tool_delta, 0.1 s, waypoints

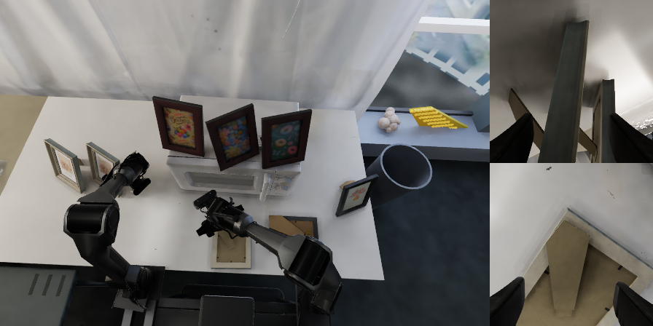R -65 888 196, -4 100 8, 86 -1 51, 71. L -469 892 365, -66 74 10, -48 -33 -81, 58. Camera 992, 2 90 43, 100 -2 0

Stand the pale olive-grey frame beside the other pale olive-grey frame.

R500500501500500500501 L501498489501501499501
